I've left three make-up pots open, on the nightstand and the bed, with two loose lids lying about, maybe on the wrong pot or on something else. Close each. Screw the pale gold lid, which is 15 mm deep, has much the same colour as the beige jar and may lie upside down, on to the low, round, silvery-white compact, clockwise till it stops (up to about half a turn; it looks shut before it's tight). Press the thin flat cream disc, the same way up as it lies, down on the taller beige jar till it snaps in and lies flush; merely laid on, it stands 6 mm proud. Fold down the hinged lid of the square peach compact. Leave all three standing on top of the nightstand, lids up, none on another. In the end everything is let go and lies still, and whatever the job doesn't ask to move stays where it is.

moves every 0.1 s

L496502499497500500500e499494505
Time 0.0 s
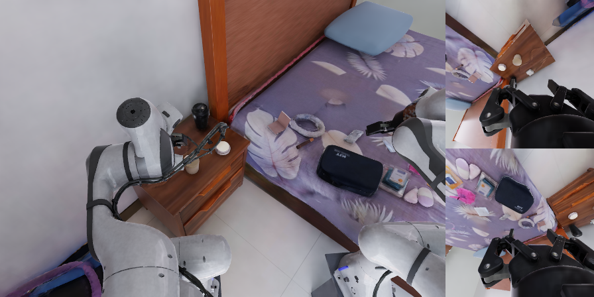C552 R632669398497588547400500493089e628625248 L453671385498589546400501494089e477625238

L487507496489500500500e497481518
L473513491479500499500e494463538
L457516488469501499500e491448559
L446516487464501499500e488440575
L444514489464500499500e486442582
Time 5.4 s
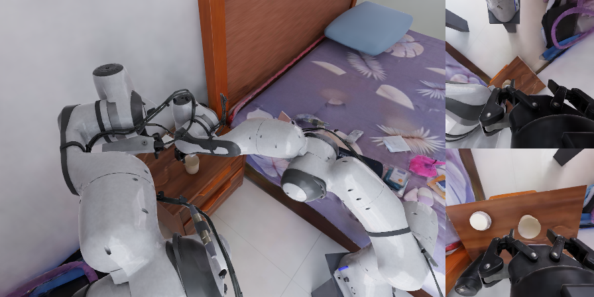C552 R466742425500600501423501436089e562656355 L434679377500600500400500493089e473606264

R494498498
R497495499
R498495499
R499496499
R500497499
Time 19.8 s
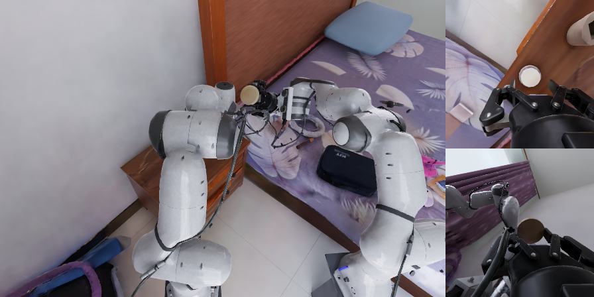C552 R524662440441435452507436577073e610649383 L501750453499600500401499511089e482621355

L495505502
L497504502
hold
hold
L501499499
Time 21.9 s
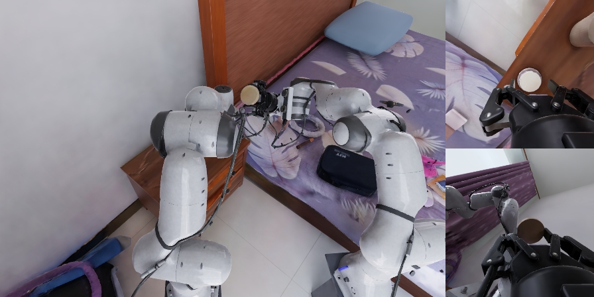C552 R524662439441435452507436577073e610649383 L500756452499600498401500511089e482624358

L500514508
L500512508
L500509509
L500506509
L500505509
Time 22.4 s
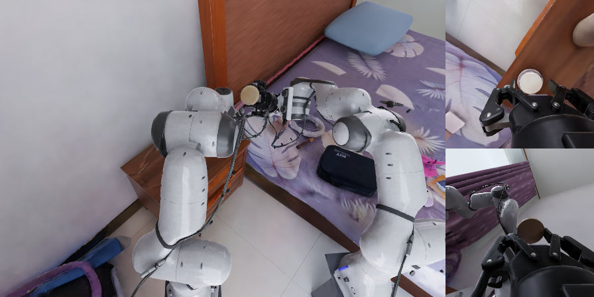C552 R524662439441435451507436577073e610649383 L500758453499600498401500511089e482625359

L500504508
L500504508
L500504506
L499504504
L499502502
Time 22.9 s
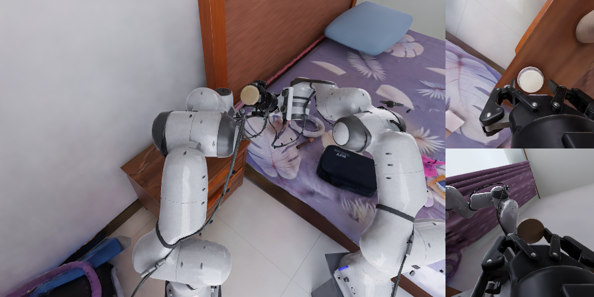C552 R524662439441435451507436577073e610649383 L501759454500600499401500511089e482626359

hold
hold
hold
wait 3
L499499499500500500460
L499499499500500500460
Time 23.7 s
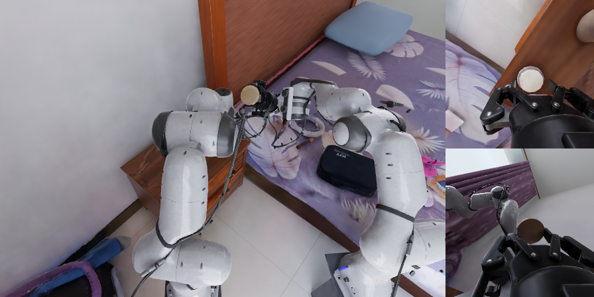C552 R524662439441435451507436577073e610649383 L501759455500600500401500511080e482626360

L499500499500500500460
L499500499500500500460
L500500499500500500460
L500500499500500500460
L500500499500500500460
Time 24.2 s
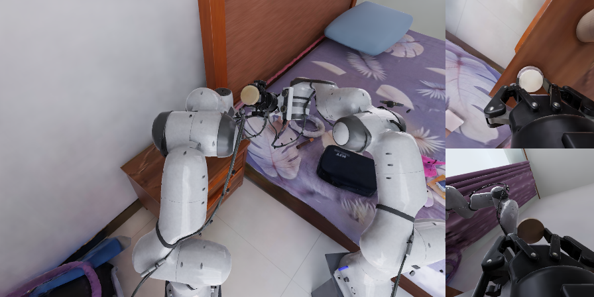C552 R524662439441435451507436577073e610649383 L500759455500600500401500511066e482626360

hold
L500500499500500500514
L500499499500500500509
L500499499500500500460
L500498499500500500460
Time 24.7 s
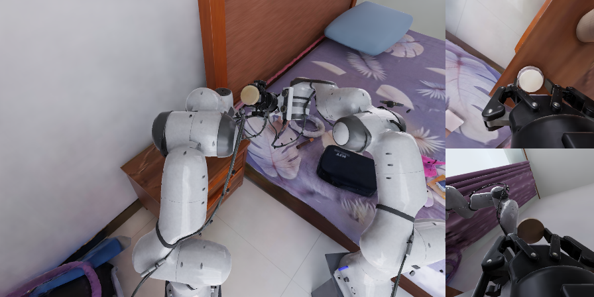C552 R524662439441435451507436577073e610649383 L500759455500600500401500511072e482626360

L500498499500500500460
L500498499500500500460
L500500500500500500460
L500500500500500500460
L500500500500500500460
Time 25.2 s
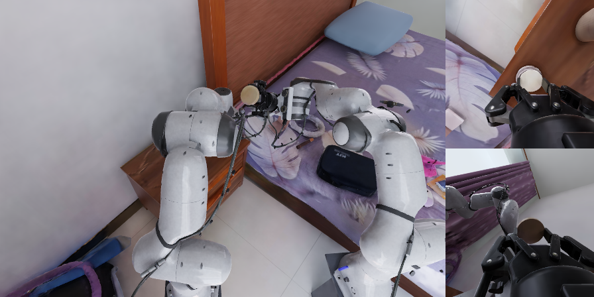C552 R524662439441435451507436577073e610649383 L500759455500600500401500511062e482625359

hold
L500496500
L500492500
L500468500
L500444500
L500440499
L500446496
L500466494
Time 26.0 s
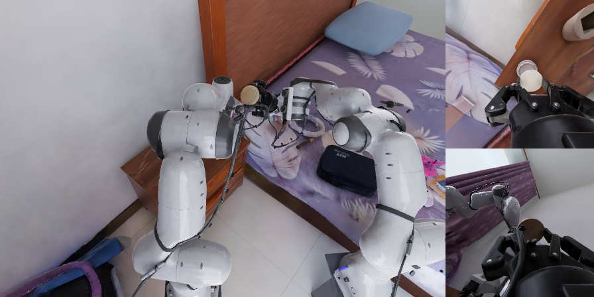C552 R524662439441435451507436577073e610649383 L500744457500600502401500511062e481620354

L500484493
L500496493
L500500493
L501499495
L501498497
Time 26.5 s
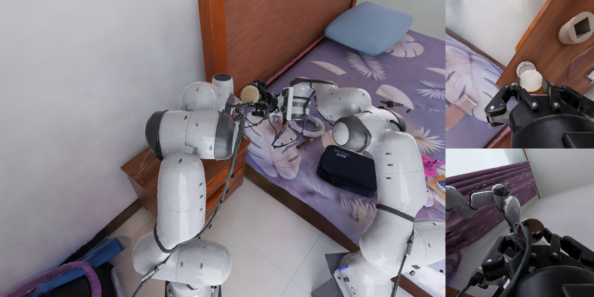C552 R524662439441435451507436577073e610649383 L500742455500600500401500511062e481619352

L501498499
L501497499
L501497500
L501497500
L501498500
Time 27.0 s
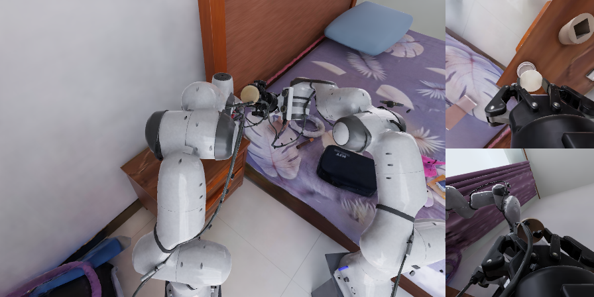C552 R524662439441435451507436577073e610649383 L500741455500600500401500511062e481619352

hold
hold
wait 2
L476500492e492494494
L426500471e476481479
L382499446e463470462
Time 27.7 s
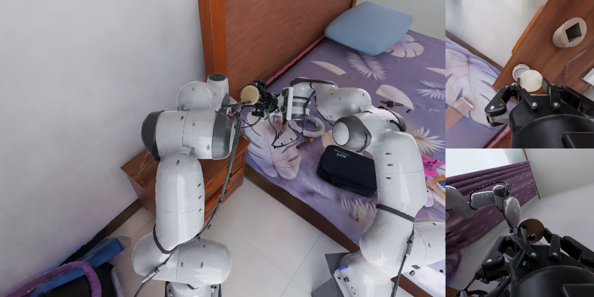C552 R524662439441435451507436577073e610649383 L491742452500600498401500511062e478617350

L399498452e469472464
L418496451e476474463
L463495469e490483474
L490497483
L503498495
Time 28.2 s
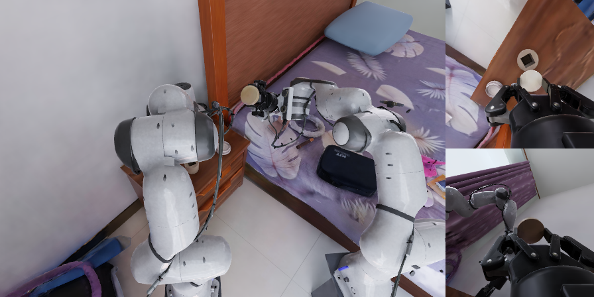C552 R524662439441435451507436577073e610649383 L464741438500600498401501510062e469610341

L506500501
L504500503
L502501504
L501500503
L501500502
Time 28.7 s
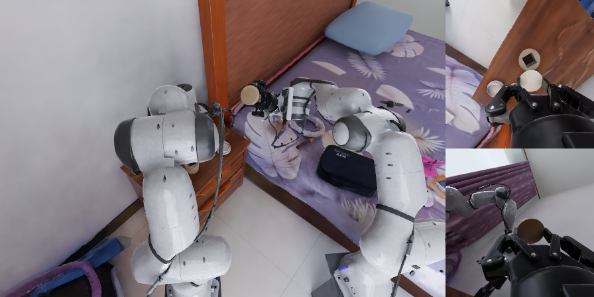C552 R524662439441435451507436577073e610649383 L465741438500600500401500511062e470609340

hold
hold
hold
hold
hold
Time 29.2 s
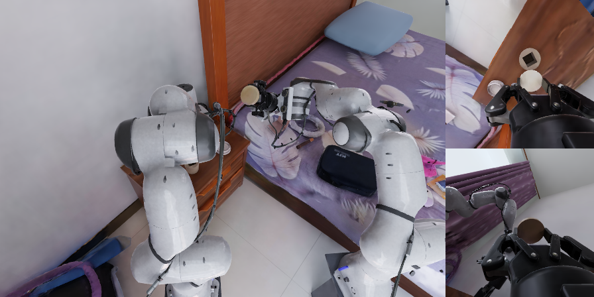C552 R524662439441435451507436577073e610649383 L465741439500600500401500511062e470609340

hold
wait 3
L500502494
L499505487
L498508478
L497509472
